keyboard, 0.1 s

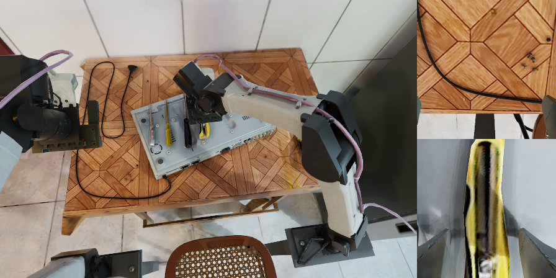R 15 639 403, -8 86 50, 99 0 16, 48. L -277 507 243, -6 89 46, 99 0 12, 86. Camera 694, 5 89 46, 100 -5 0

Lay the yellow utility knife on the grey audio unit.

R> a1 r4 w1
